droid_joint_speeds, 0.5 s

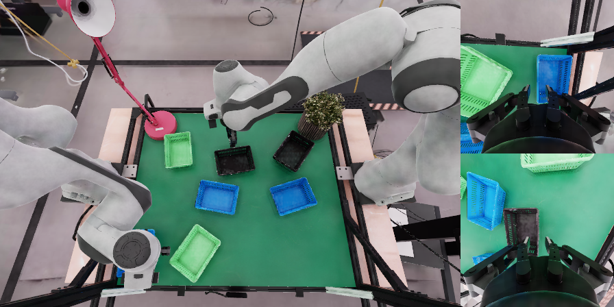R joints -22 27 0 -113 16 132 -85, 156 19 111, -22 -4 -97, 96 17 -23, 36. L joints -14 0 -24 -155 -15 144 16, -255 288 110, -1 22 -98, 0 98 22, 36. Camera -256 13 922, 40 1 -92, 0 -100 -1

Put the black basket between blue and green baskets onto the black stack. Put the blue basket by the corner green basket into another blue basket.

[0.01, 0.12, 0.01, 0.05, 0.01, 0.07, 0.00, 0.59, -0.02, 0.17, -0.02, 0.00, 0.06, 0.18, -0.07, 0.58]
